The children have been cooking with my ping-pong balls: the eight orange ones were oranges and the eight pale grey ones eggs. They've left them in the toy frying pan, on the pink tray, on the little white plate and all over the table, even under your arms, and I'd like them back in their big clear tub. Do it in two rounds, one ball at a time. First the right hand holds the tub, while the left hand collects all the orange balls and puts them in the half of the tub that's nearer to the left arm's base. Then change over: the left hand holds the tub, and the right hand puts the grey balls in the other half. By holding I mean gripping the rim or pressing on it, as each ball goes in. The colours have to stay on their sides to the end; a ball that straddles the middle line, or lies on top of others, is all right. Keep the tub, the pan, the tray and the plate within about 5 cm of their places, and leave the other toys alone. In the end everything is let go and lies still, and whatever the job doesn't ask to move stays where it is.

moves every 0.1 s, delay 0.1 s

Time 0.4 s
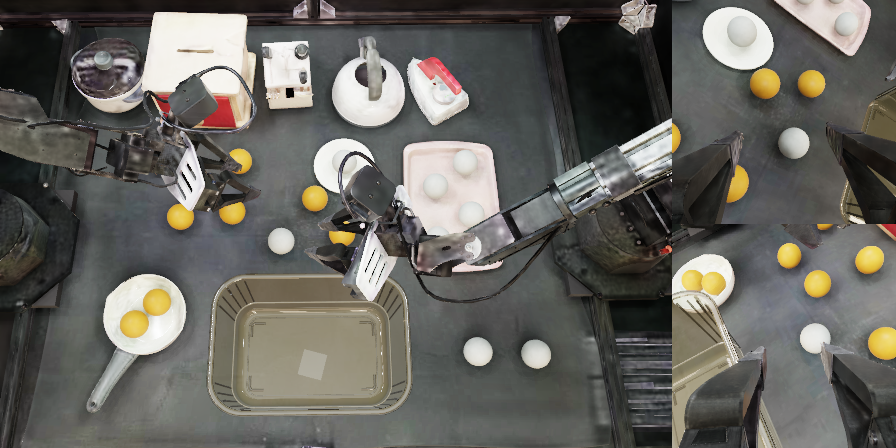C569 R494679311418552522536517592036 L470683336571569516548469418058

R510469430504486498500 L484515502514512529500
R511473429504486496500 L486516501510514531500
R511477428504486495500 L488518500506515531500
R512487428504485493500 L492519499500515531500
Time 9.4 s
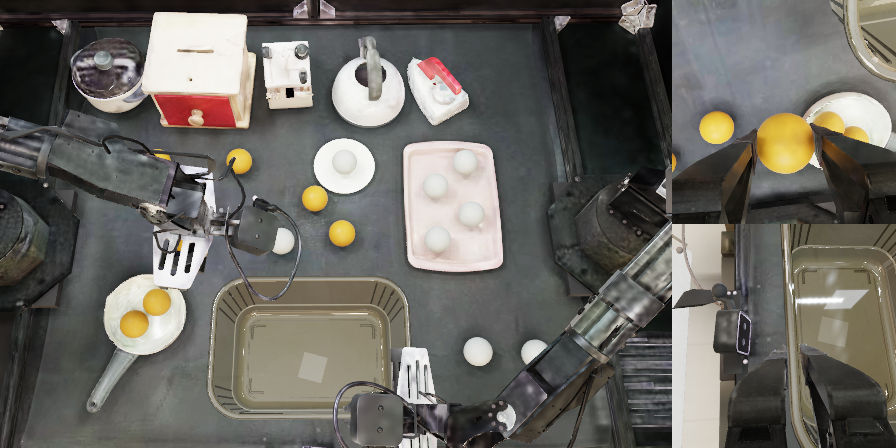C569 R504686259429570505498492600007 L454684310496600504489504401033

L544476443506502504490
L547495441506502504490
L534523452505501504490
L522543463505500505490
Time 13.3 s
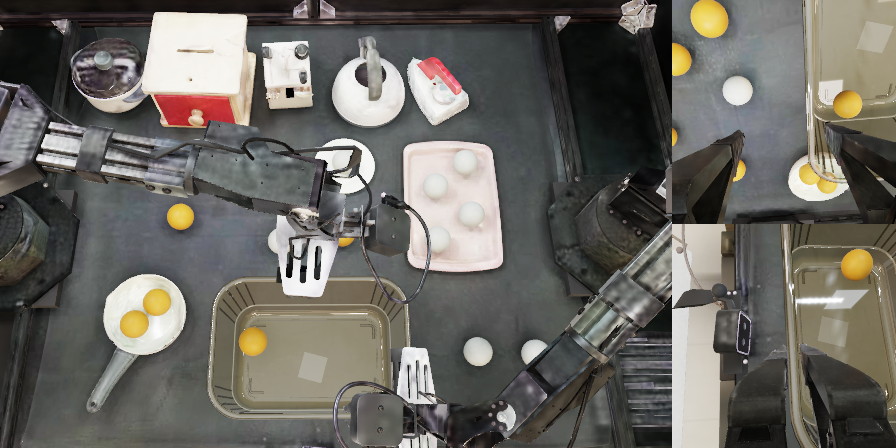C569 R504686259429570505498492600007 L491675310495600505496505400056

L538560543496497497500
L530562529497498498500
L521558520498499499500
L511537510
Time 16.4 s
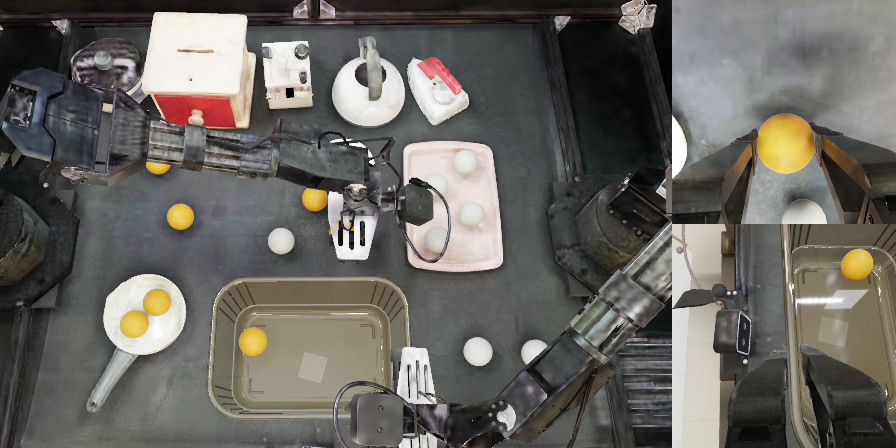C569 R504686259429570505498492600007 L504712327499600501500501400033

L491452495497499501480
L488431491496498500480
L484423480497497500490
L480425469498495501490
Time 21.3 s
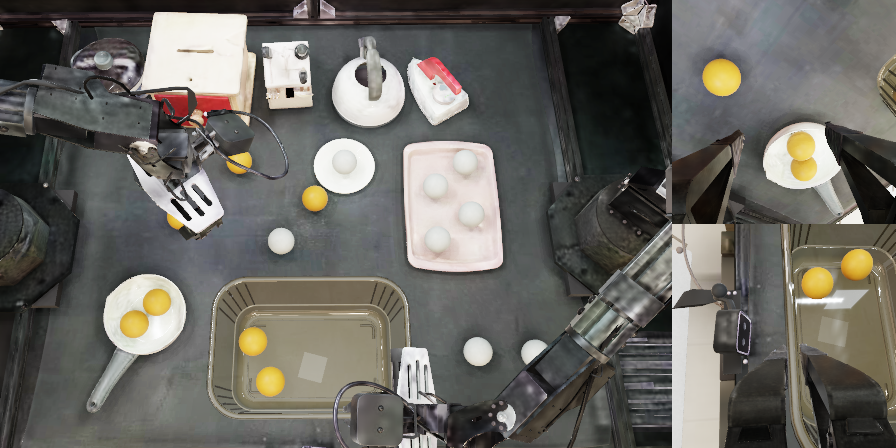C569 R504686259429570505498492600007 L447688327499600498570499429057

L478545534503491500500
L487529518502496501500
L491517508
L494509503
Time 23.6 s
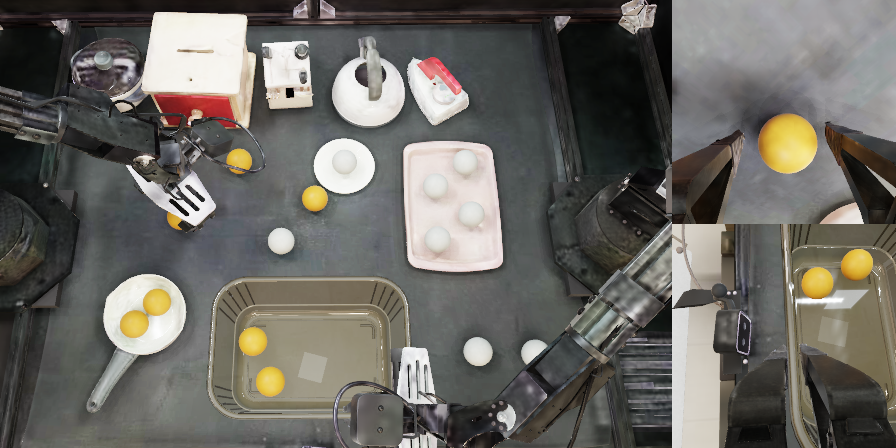C569 R504686259429570505498492600007 L441712335499600500575501434057

L500500499500500500465
L502487497501499500468
L504474495501499500480
L517457483503496500480
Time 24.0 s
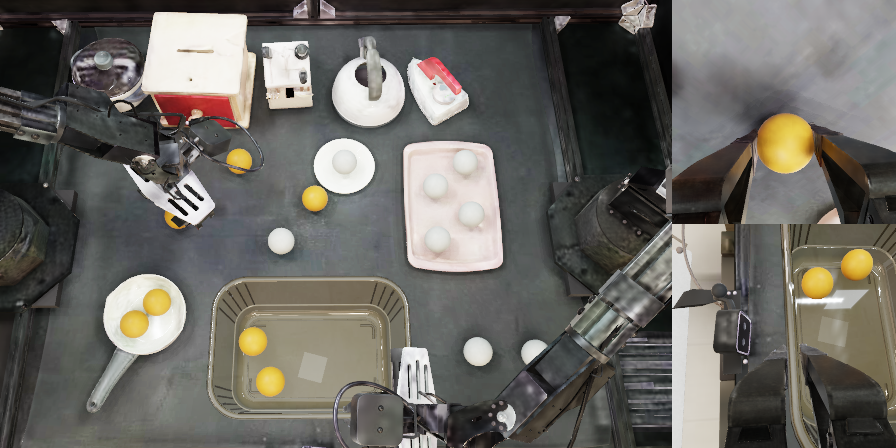C569 R504686259429570505498492600007 L440710334497600501576503435033

L530445473505493499480
L536441463506492500490
L538441459507491500490
L540444457507489501490
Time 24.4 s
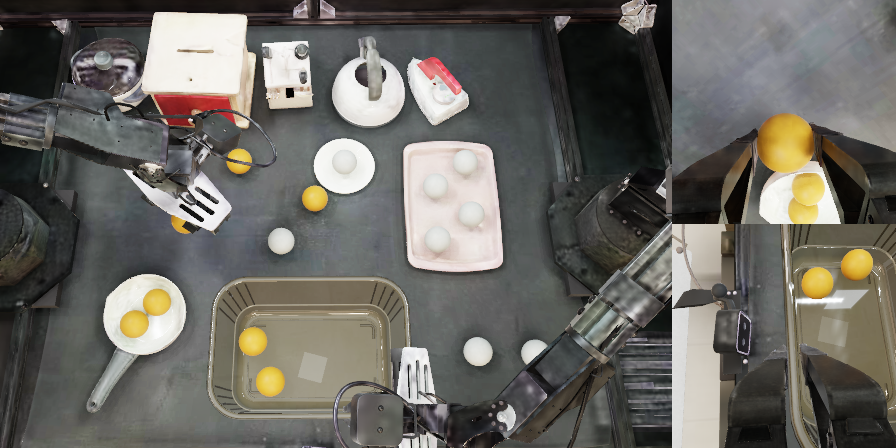C569 R504686259429570505498492600007 L449694326495600506583508445033

L540447455507489502490
L541456451507488503490
L542464447507487503490
L543484443508487504490
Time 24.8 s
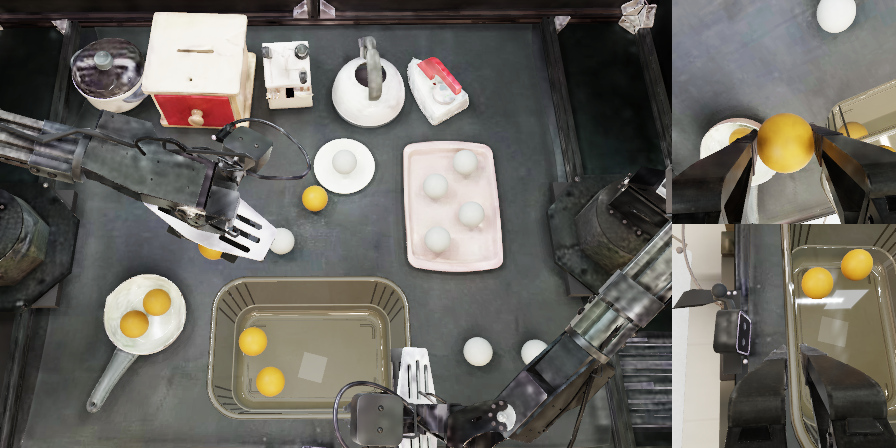C569 R504686259429570505498492600007 L463678310489598513591516462033

L542500442508486504490
L534525455507486504490
L526542468506486503490
L515550487505488502490
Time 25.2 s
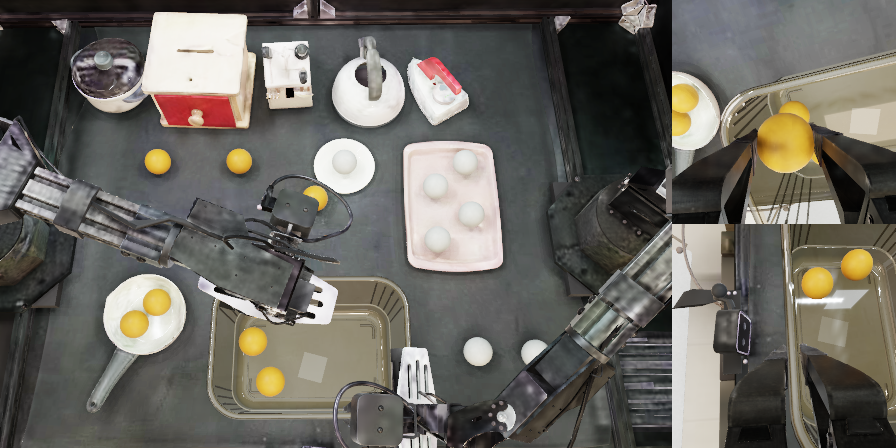C569 R504686259429570505498492600007 L477683293478596520595525481033

L508551497503489501490
L503544502502492500490
L499540505502494500490
L499531507501495500490
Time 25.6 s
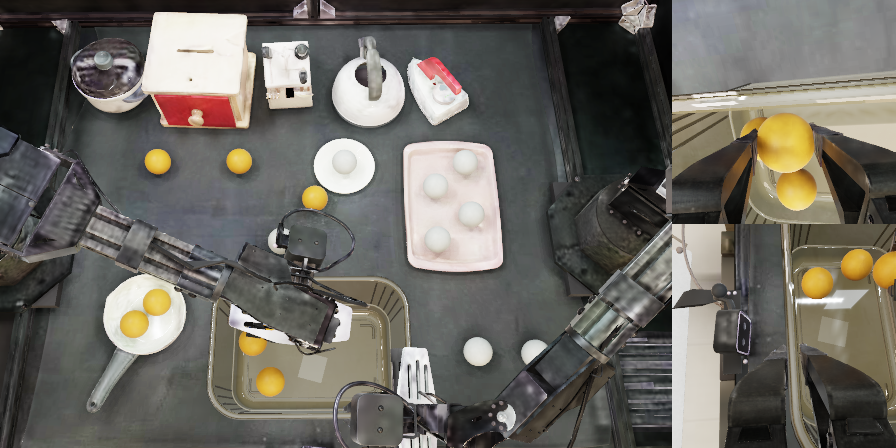C569 R504686259429570505498492600007 L479702291473594521596528494033

L500525506501496500490
L501512505
L501503503
L501497502
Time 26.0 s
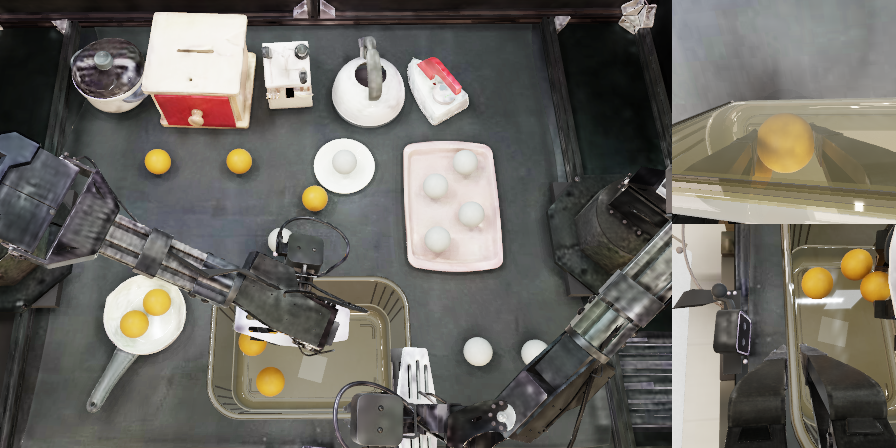C569 R504686259429570505498492600007 L479711292472594521596529498033

L501497502
L501497502
L501496502
L501497502
L501497502
L501497502
L501497501
L501497502
L501497501
L500498500
L501498499
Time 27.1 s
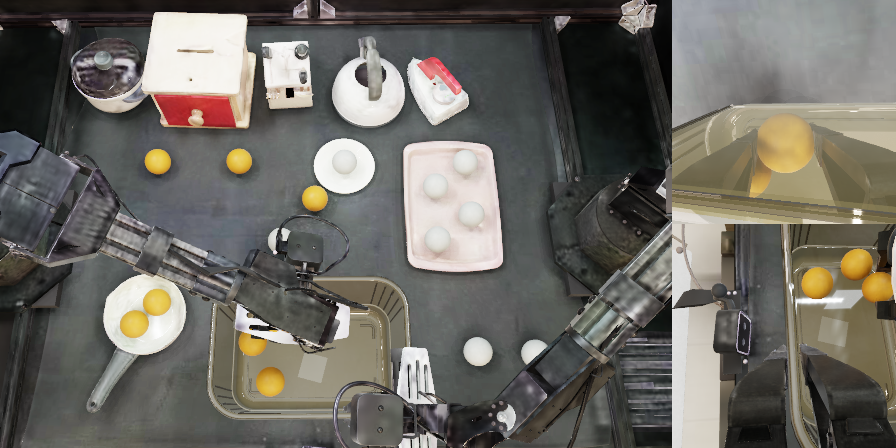C569 R504686259429570505498492600007 L479711293472594521596529499033

L500498499
L500498498
L501498499
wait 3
L500499499500501499517
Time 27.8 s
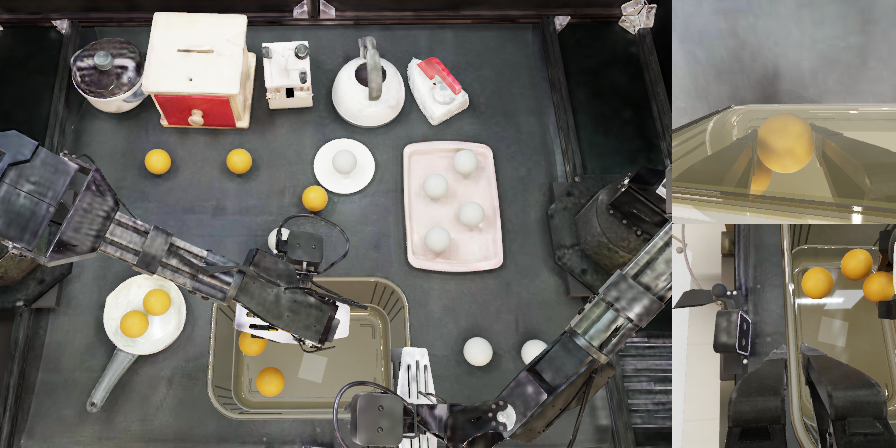C569 R504686259429570505498492600007 L479711293472594521596529499033

L500499499500501499517
L500500499500501500513
hold
hold
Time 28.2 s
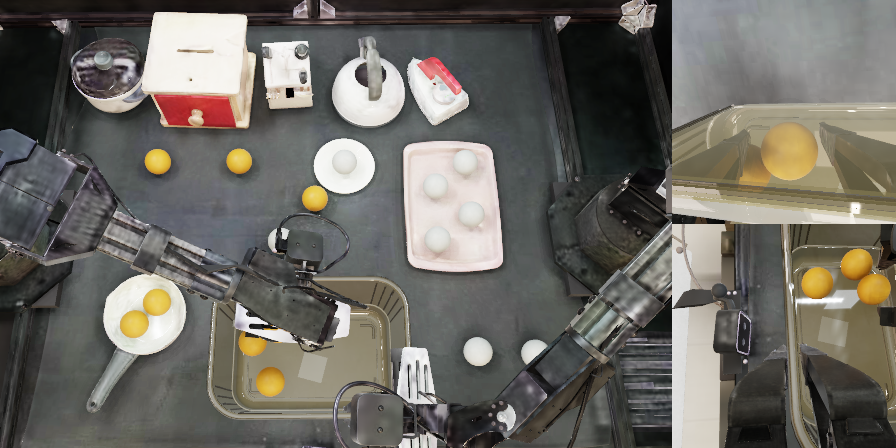C569 R504686259429570505498492600007 L479710293473594521596528499048

L499502499
hold
L501488498499500499500
L502475498
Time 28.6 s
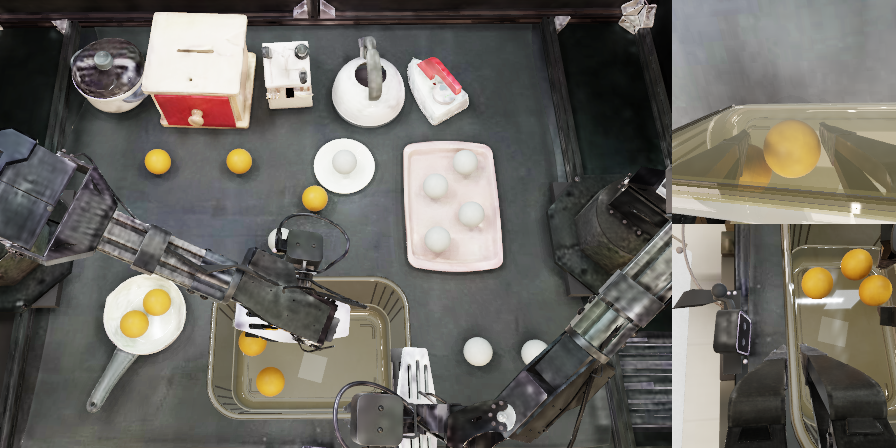C569 R504686259429570505498492600007 L479710293472594521596529499048

L506460495498502497500
L510451493497503494500
L512440495495504492500
L514431496494505490500
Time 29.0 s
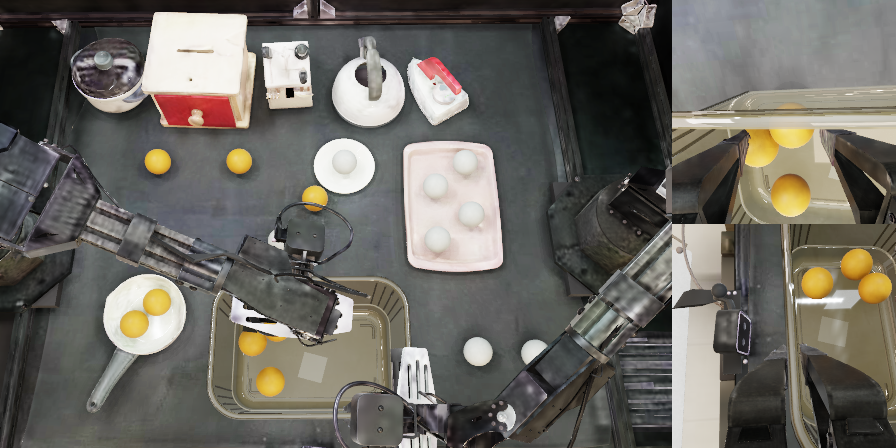C569 R504686259429570505498492600007 L480698293476595520597526497048

L515435513493506489508
L515445530492506489508
L518471555492504490505
L520494572492503491500
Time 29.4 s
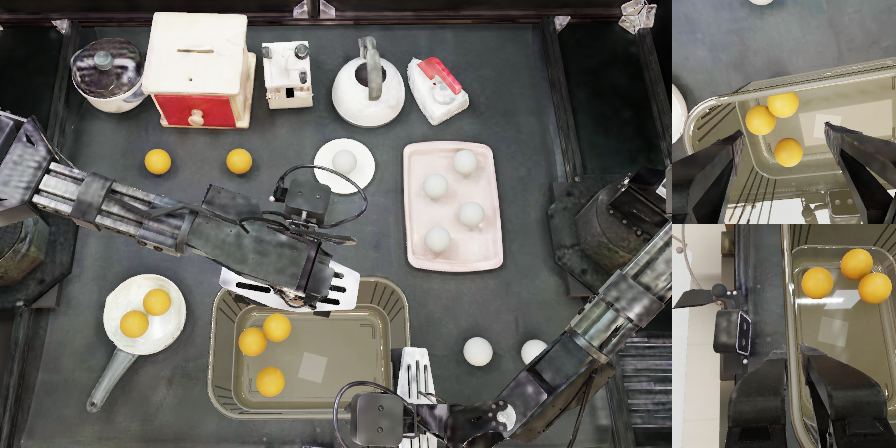C569 R504686259429570505498492600007 L484678298488598514598514485056

L517519576493502494500
L515532574494502496500
L513539568494502497500
L513545566494503497500
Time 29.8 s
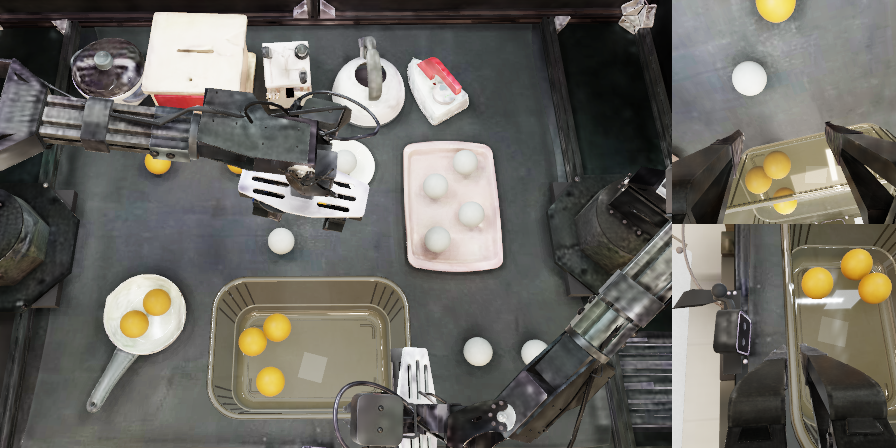C569 R504686259429570505498492600007 L490684326498600505598503479056

L510548552495502499500
L507548539496501500500
L503533519
L501518506
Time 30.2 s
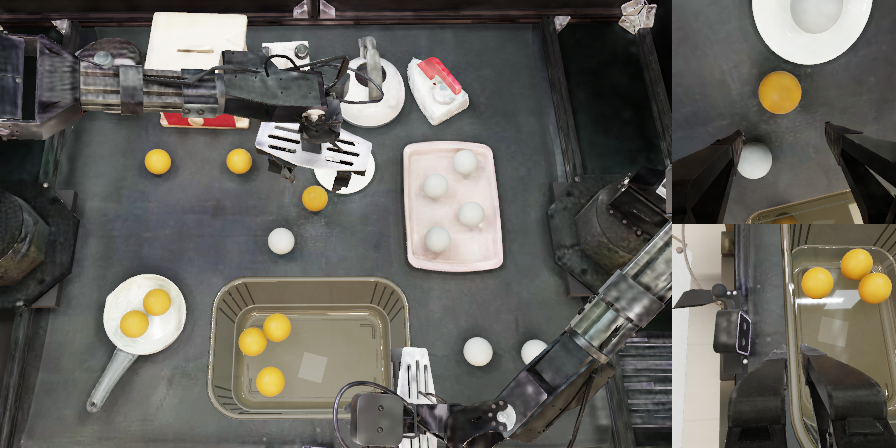C569 R504686259429570505498492600007 L493698342500600501597501477056

L500509501
L499508500
L500507499
L499505500
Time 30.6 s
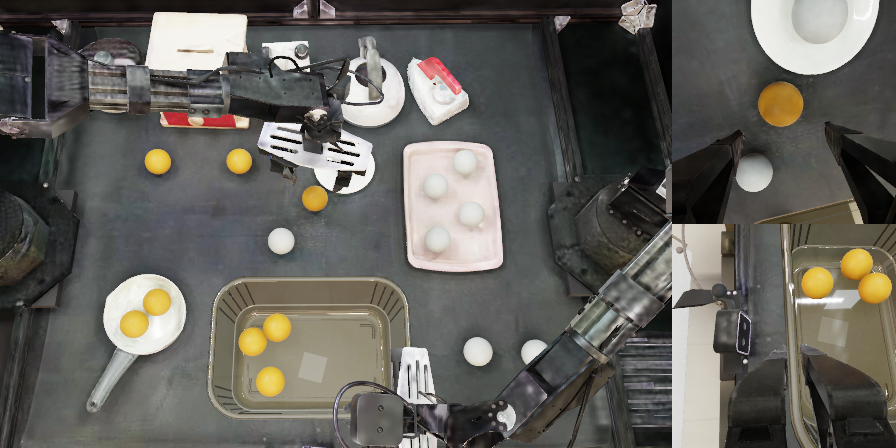C569 R504686259429570505498492600007 L493699342499600500597501477056

L500503500
hold
hold
hold
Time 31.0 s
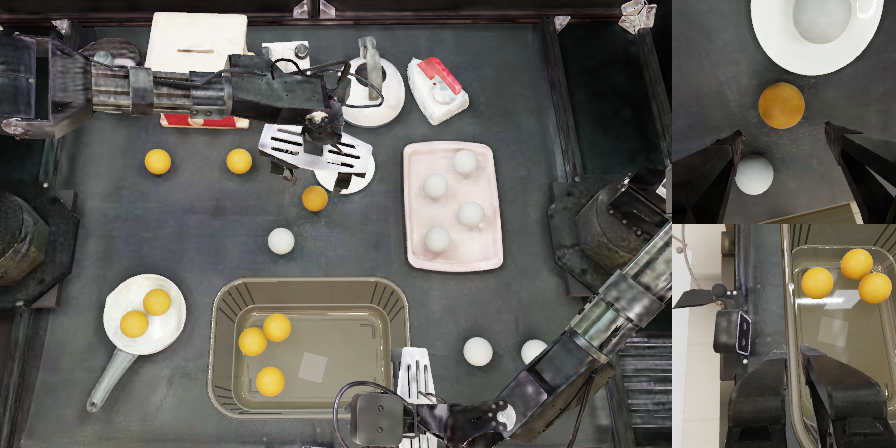C569 R504686259429570505498492600007 L493700342499600500597501477056

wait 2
L500513502
L501527502
L500533503
L499532503
L499519503
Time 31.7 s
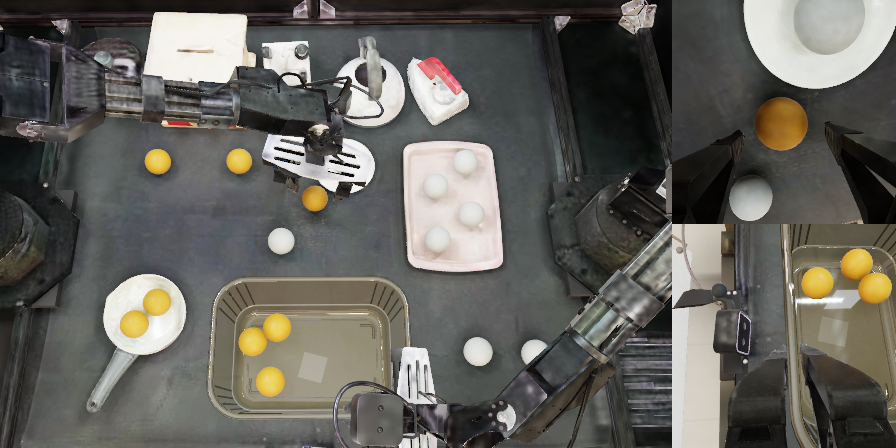C569 R504686259429570505498492600007 L493708342499600500597501476056

L499508502
L499502502
L498501503
L498501503
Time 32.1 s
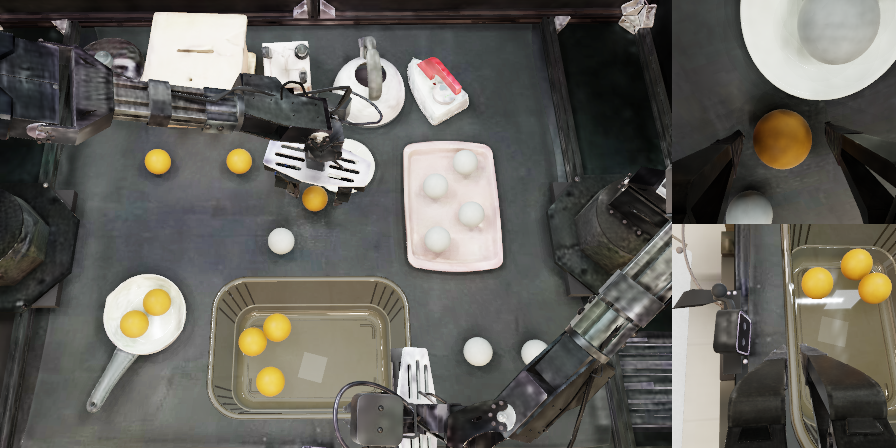C569 R504686259429570505498492600007 L493711342499600500597501477056

L499500502
L499500501501499500465
L500500500501499500466
L500487497500500500468
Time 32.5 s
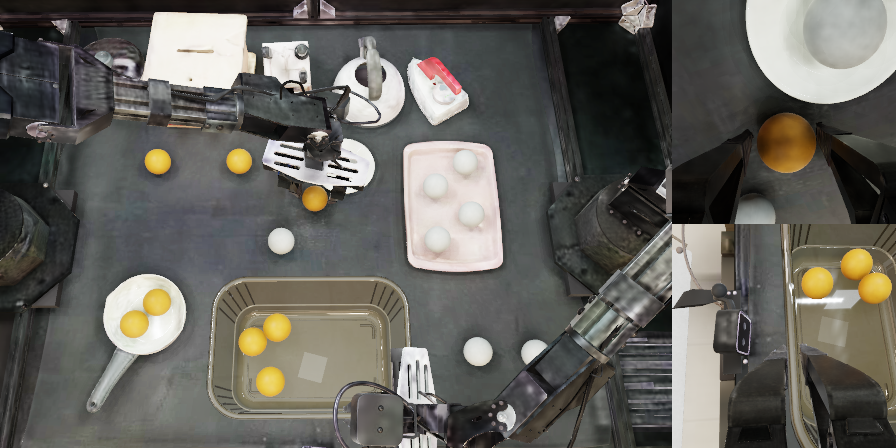C569 R504686259429570505498492600007 L492712343499600500597501477039

L500474493500500500480
L500456478501500499480
L502441464501499497480
L501436449501501497490
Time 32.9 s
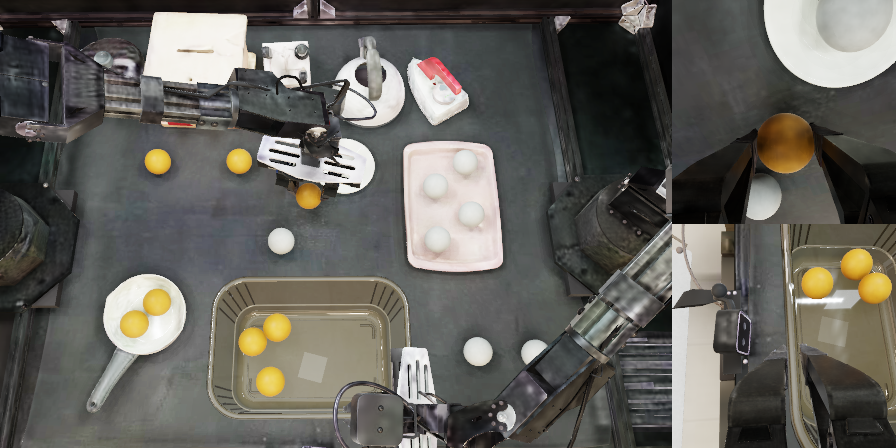C569 R504686259429570505498492600007 L490703339496600500598504479033

L499437443501501498490
L497439442
L497441442
L495449438
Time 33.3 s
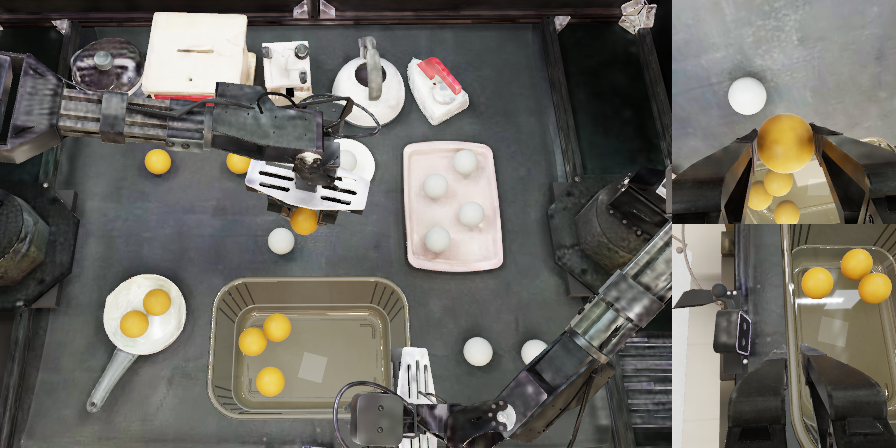C569 R504686259429570505498492600007 L489685320495600502598505480033

L494457434501500498490
L493481432
L492503432501501498490
L494529444501501498490
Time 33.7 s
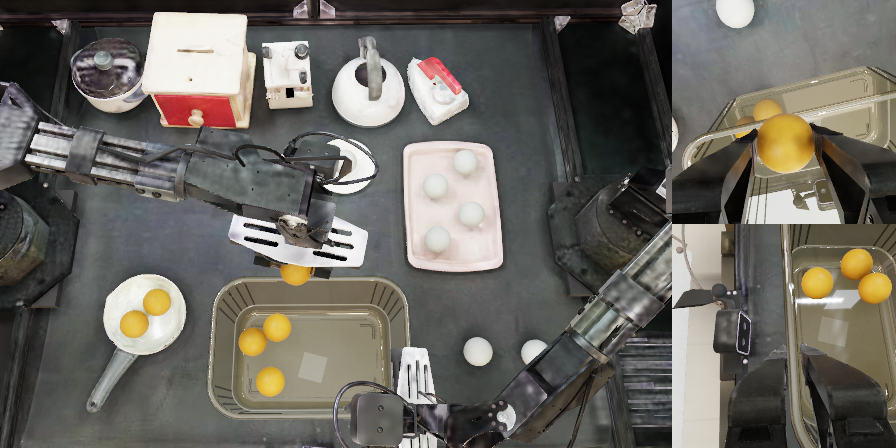C569 R504686259429570505498492600007 L488677300496600503598505481033

L493551456502501500490
L493559470
L494557478502500501490
L495550483
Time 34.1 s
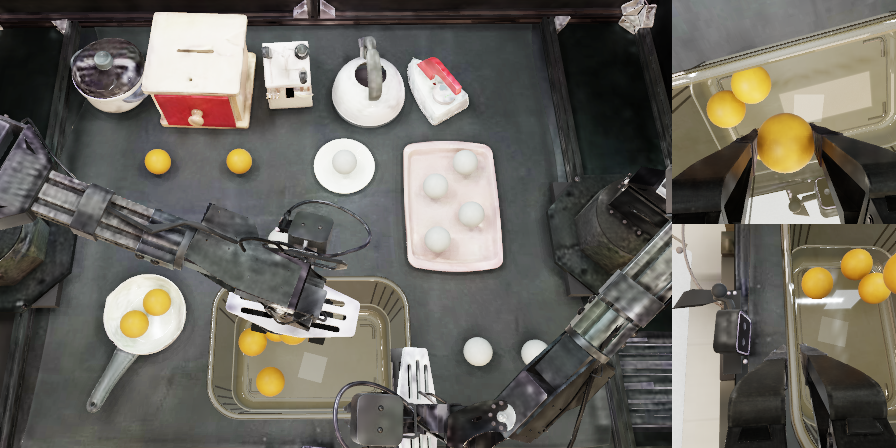C569 R504686259429570505498492600007 L486695285497600504598504481033

L495544485
L496536489
L496531492
L497519494
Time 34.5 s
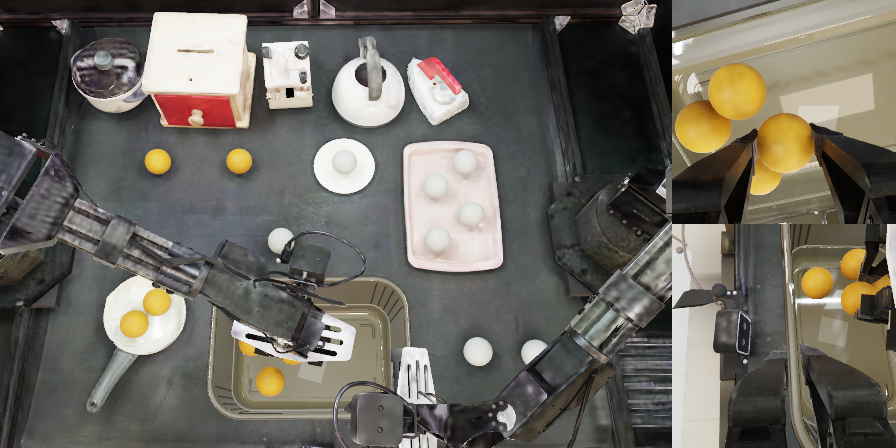C569 R504686259429570505498492600007 L486707282497600505598504481033

L497508495
L497503496
L497502496
L497502496
L497502496
L498502497
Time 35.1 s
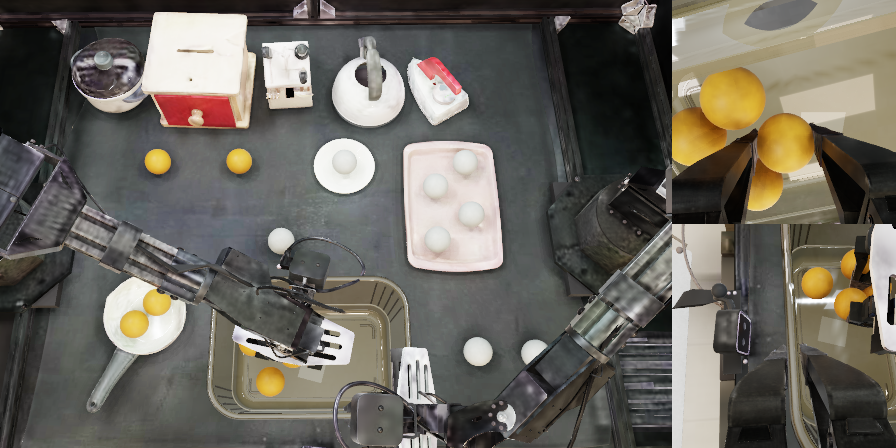C569 R504686259429570505498492600007 L486710282496600505598504481033

L499501498
hold
hold
hold
L500499499500500500517
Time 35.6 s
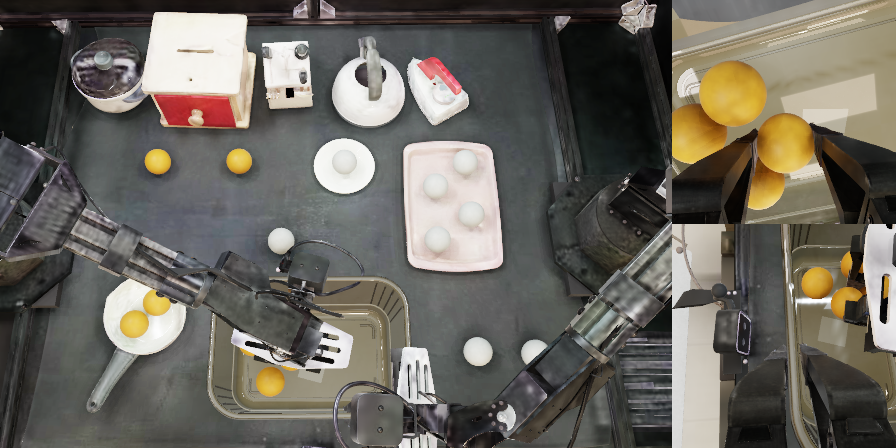C569 R504686259429570505498492600007 L485711281496600505598505480033

L500499500500499500517
L500499499500500500513
hold
hold
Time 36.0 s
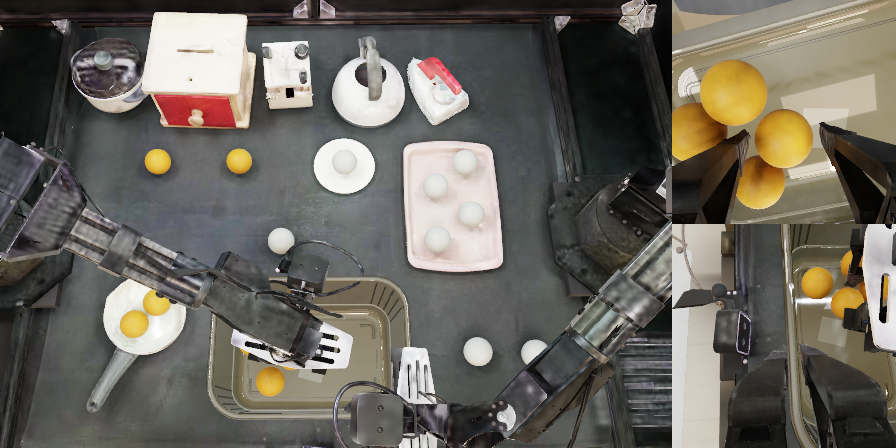C569 R504686259429570505498492600007 L485711281496600505598505481049

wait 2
L500489501501499500500
L500477503
L500464506501498499500
L502455509500496497500
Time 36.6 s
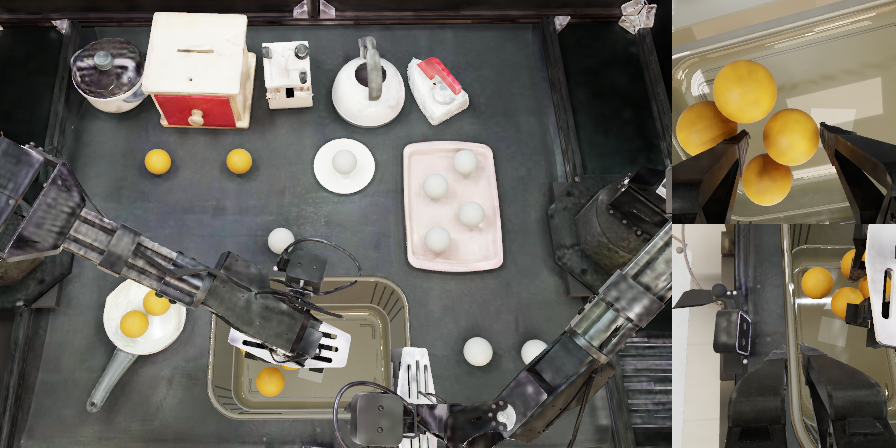C569 R504686259429570505498492600007 L484708282493600507598508481049

L502445515500494496500
L500440520501493496500
L499436532502491496508
L496435541502490495508
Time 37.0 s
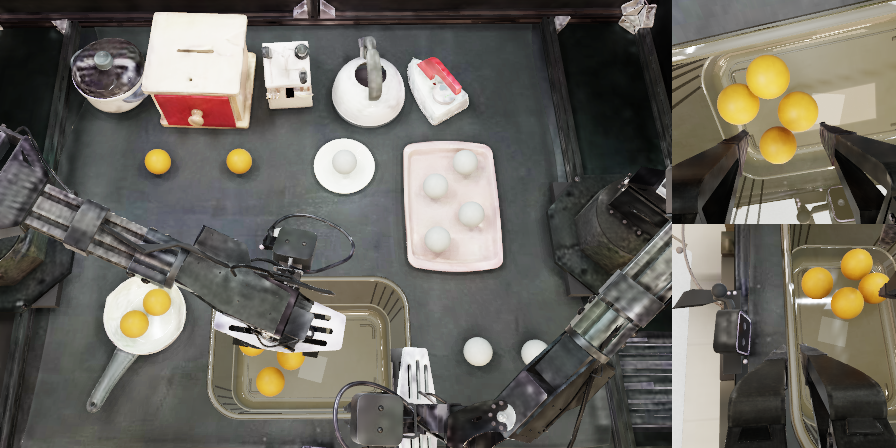C569 R504686259429570505498492600007 L482692285494599508599507486050

L492451555502488495505
L489468565503488496500
L484492572503488498500
L482506575503489498500
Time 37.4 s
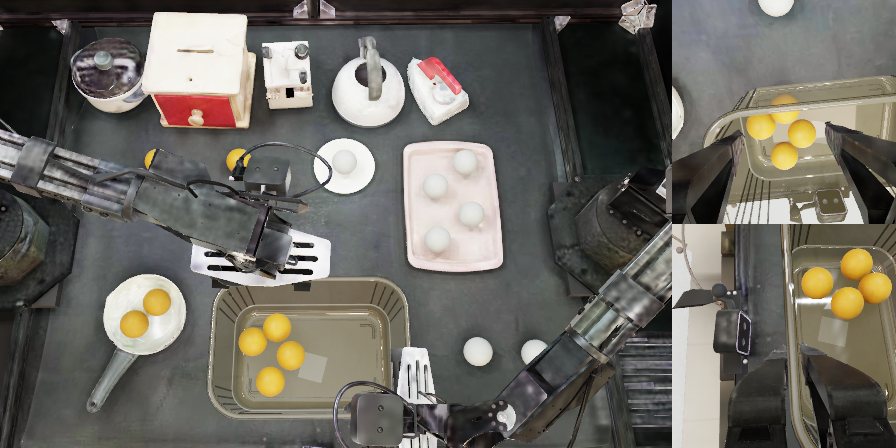C569 R504686259429570505498492600007 L477677306497599512600503500056

L482517573503490499500
L482522572503491499500
L483524571502491499500
L483525570502491499500
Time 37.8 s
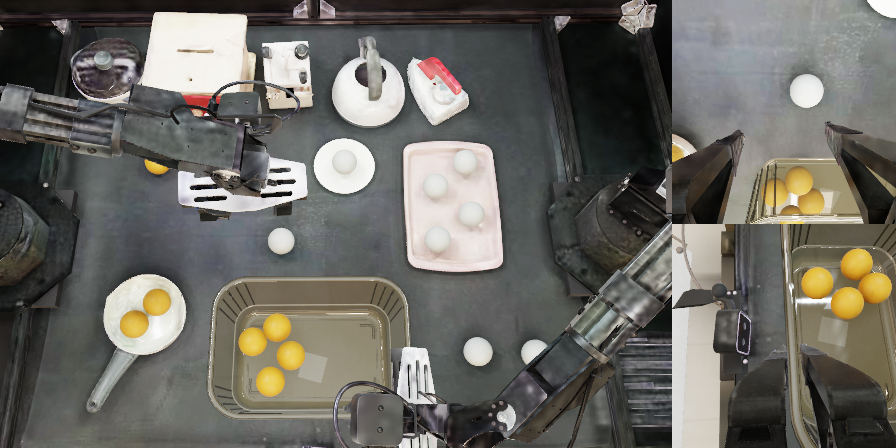C569 R504686259429570505498492600007 L470685330496599514599502511056

L482528570503491500500
L482529568503491499500
L485530554502493500500
L488532541501495500500
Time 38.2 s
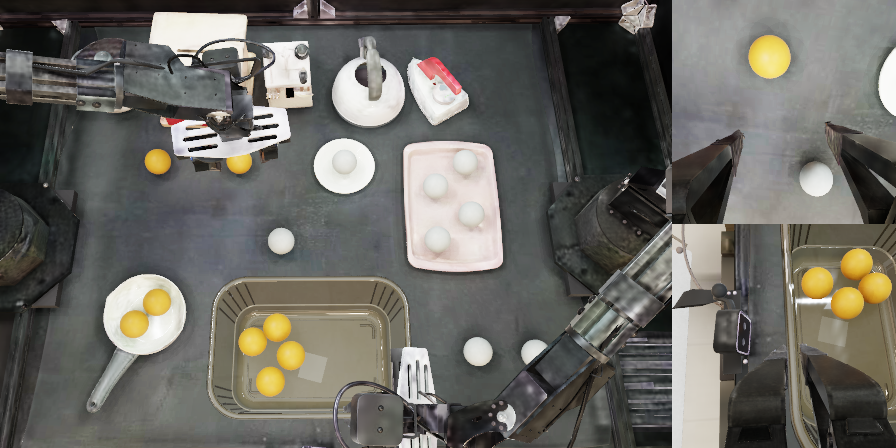C569 R504686259429570505498492600007 L464693352496599517598500521056

L492523522
L495513511
L496506505
L496505504
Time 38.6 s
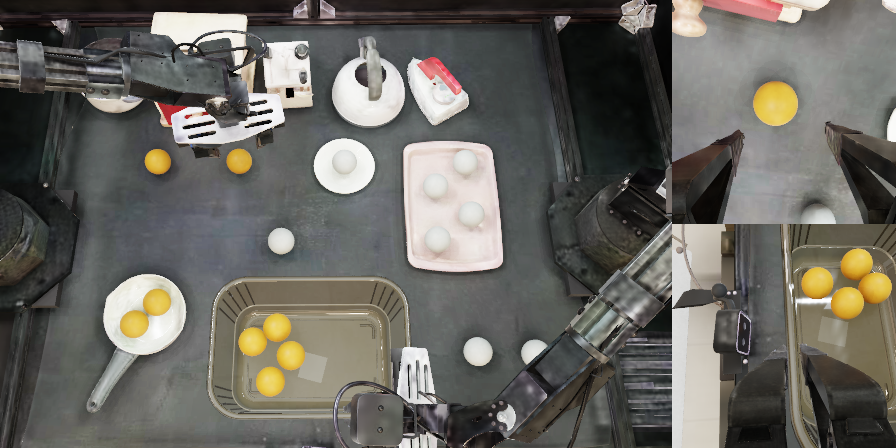C569 R504686259429570505498492600007 L463698357497598517597499523056

L497504504
L497504504
L497504504
L498502502
hold
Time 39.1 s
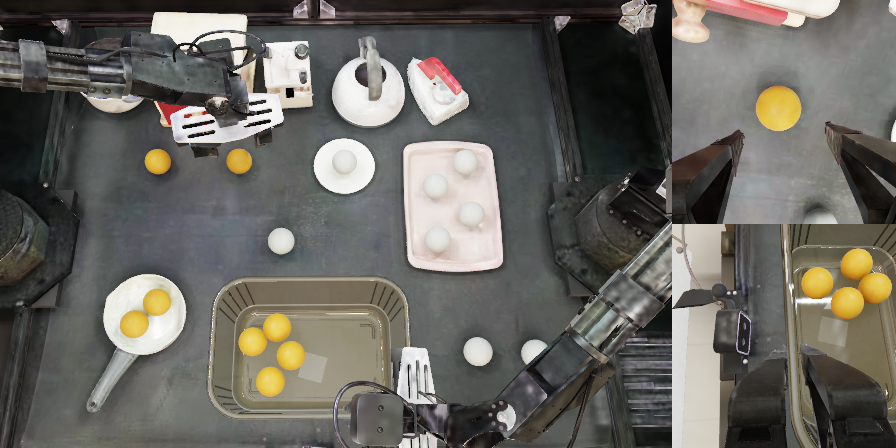C569 R504686259429570505498492600007 L462699357496598517597500523056

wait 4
L499514501
L497528503
L497532504
L498530505
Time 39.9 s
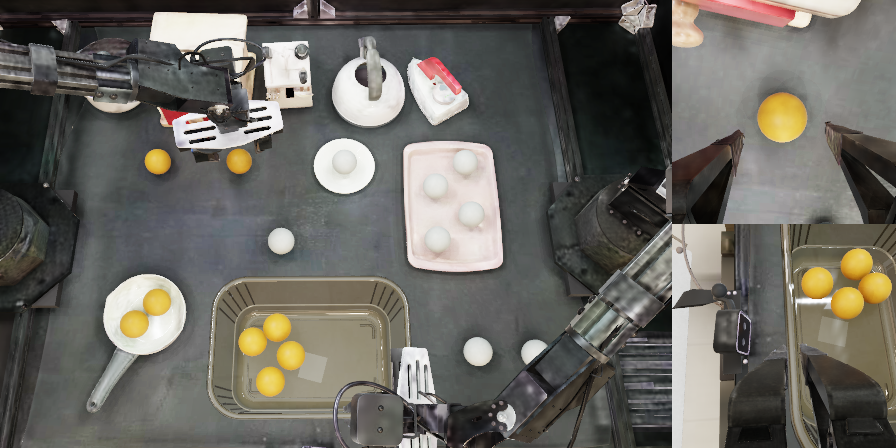C569 R504686259429570505498492600007 L462705358495598517598501522056

L498519504
L499508503
L500501501
L500501500
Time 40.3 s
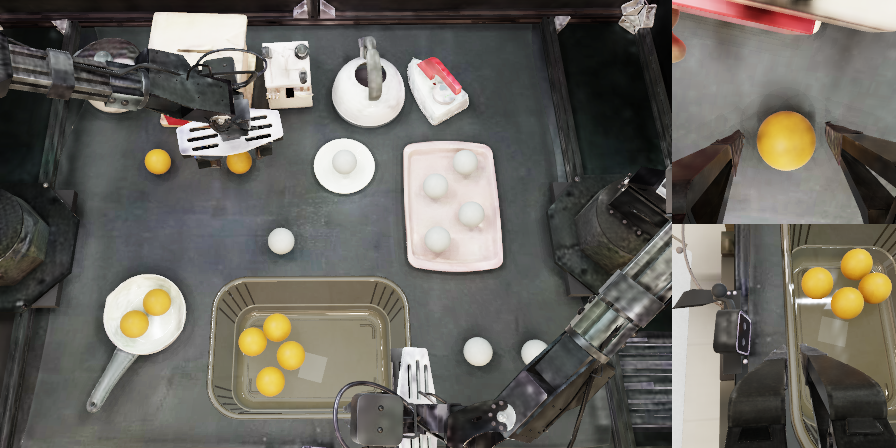C569 R504686259429570505498492600007 L461711359495598517598501522056

L500500501
hold
L500500501501499500465
L500500501500499500465
L500487493500500500468
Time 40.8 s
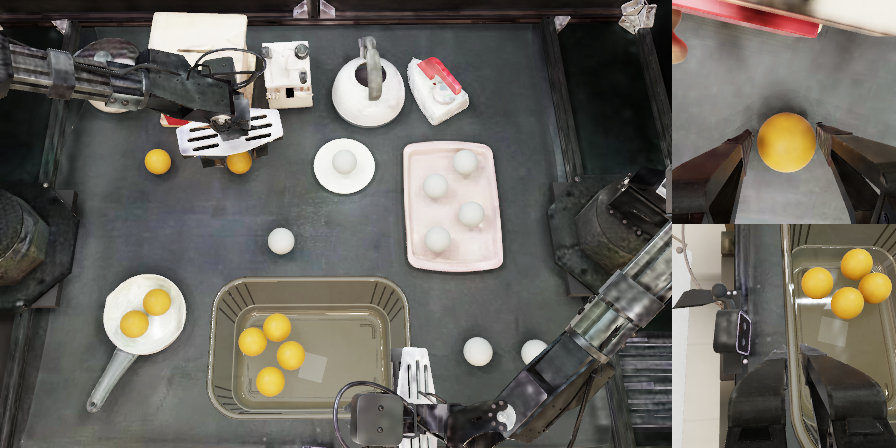C569 R504686259429570505498492600007 L461711359495598517597501523038

L501474486499500500480
L506458467498500499480
L512448448497501497480
L518445435496503498490
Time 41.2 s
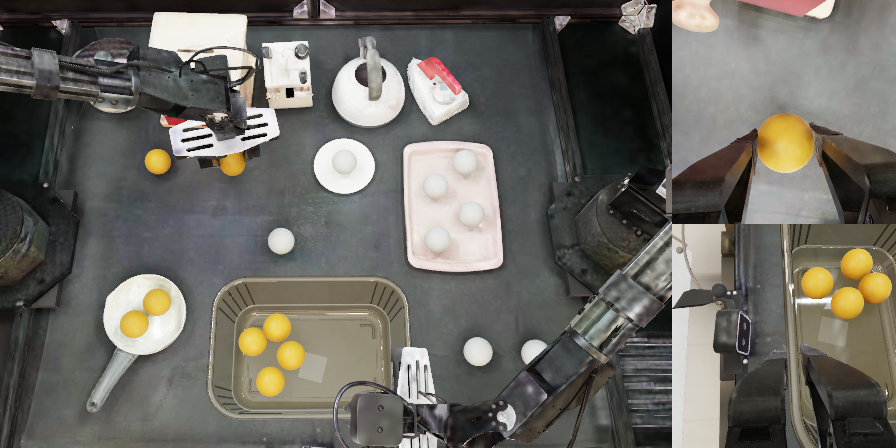C569 R504686259429570505498492600007 L460704353493599515597503525033

L521447432494504499490
L522449432494504499490
L522450431493504500490
L522453429493504500490
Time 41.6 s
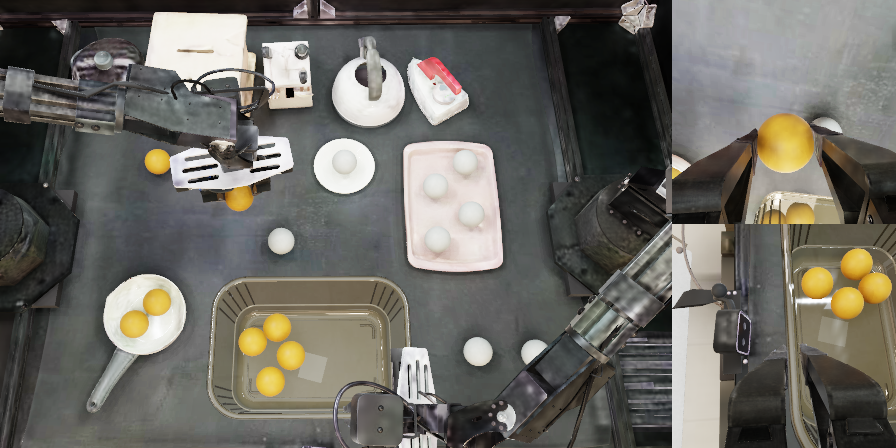C569 R504686259429570505498492600007 L467688331493599509597505522033

L521457427493504501490
L521474423493504502490
L523487420492505502490
L522510423492505502490
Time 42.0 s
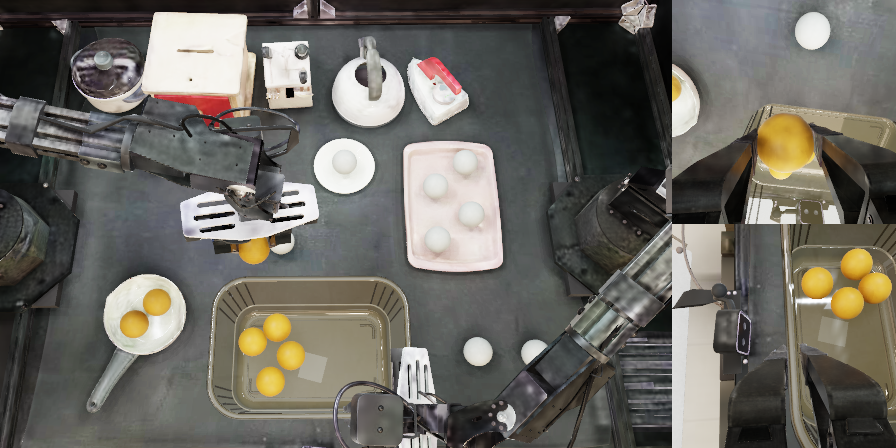C569 R504686259429570505498492600007 L475676307491600501598509518033

L521526428492505502490
L520540436493504502490
L519546441493504501490
L517545449494503500490
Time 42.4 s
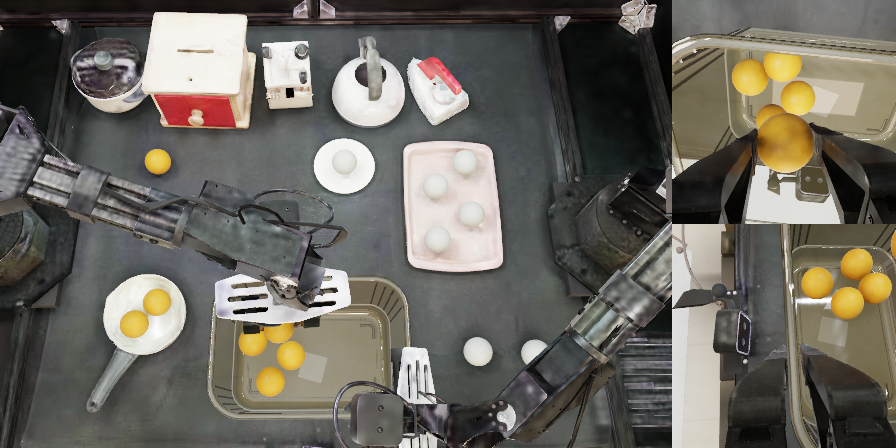C569 R504686259429570505498492600007 L483688284486599494598514512033

L515540455495503500490
L510532467496502500490
L507525475497501499490
L506511485
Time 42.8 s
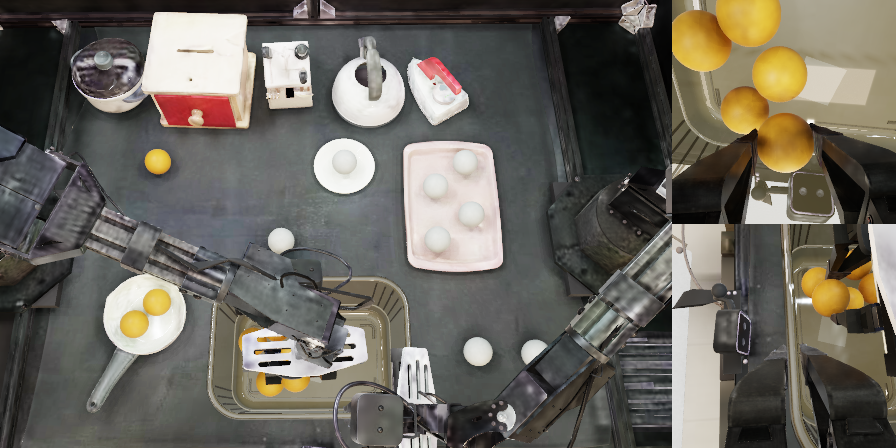C569 R504686259429570505498492600007 L487704272484598490598517509033

L504501489
L503494492
L502493492
L502493492
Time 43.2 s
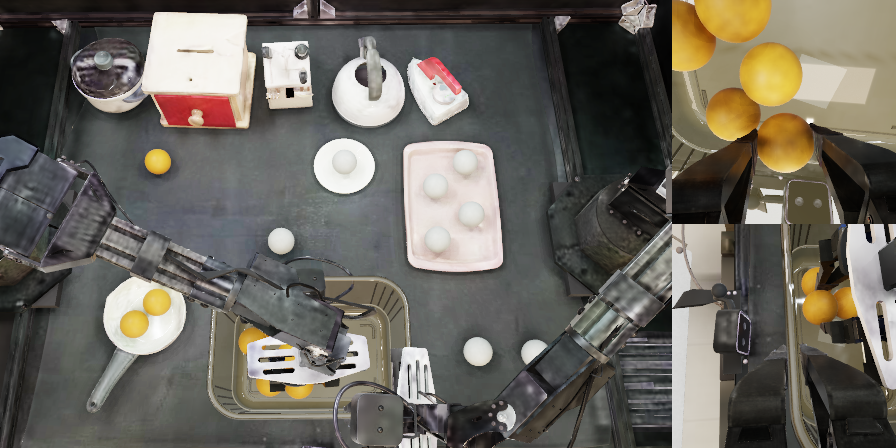C569 R504686259429570505498492600007 L488707271484598489598517509033

L502493493
L501495494
L501496496
L501496498
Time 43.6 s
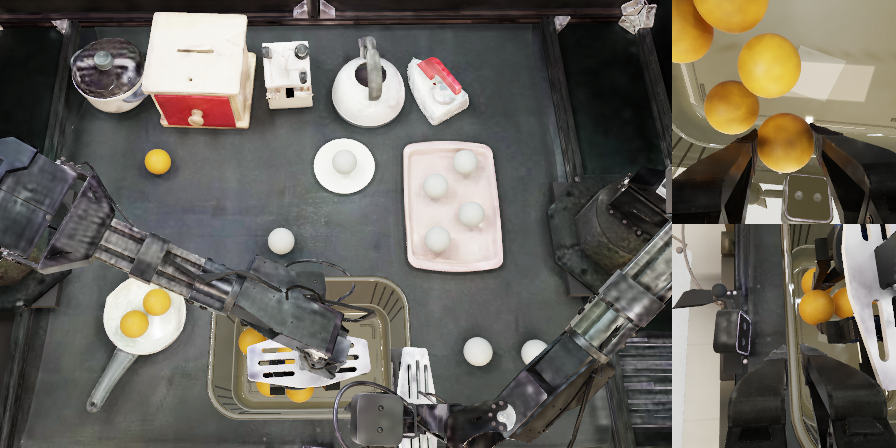C569 R504686259429570505498492600007 L488706269485598488598516509033

L501496499
L501498500
hold
L500498499
hold
L500498500
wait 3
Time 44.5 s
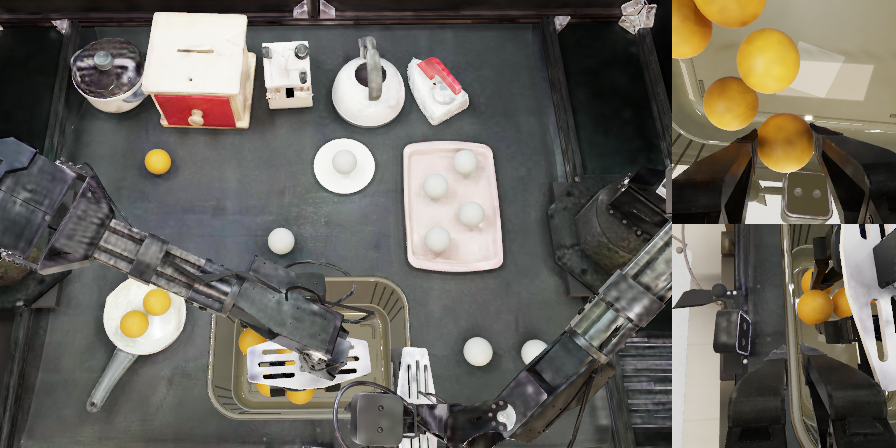C569 R504686259429570505498492600007 L488706269485598488598516509033

hold
hold
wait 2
L499501500500500501517
L499501500500500501517
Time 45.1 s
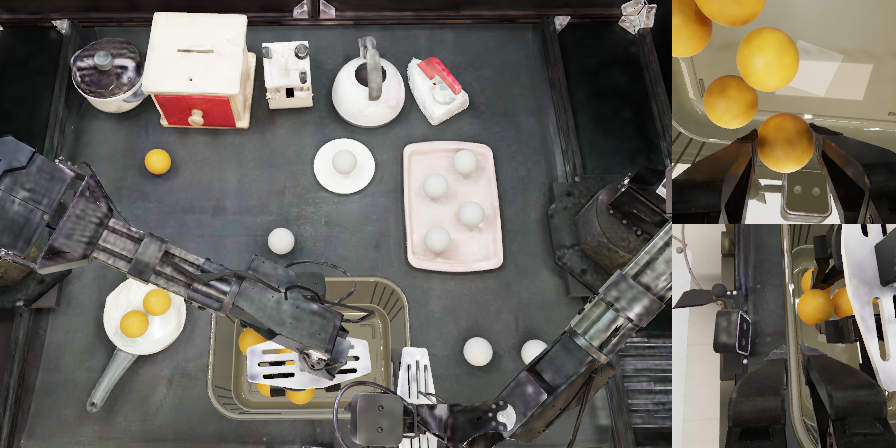C569 R504686259429570505498492600007 L488705269486598488598515509034

L499501500500501501513
hold
hold
hold
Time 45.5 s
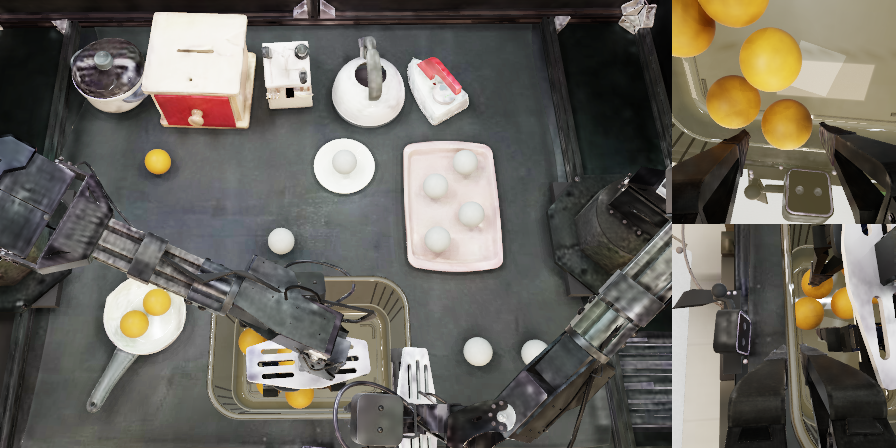C569 R504686259429570505498492600007 L488705269485598488598516509048

hold
L499489503
L497477507501500500500
L490462518502501499500
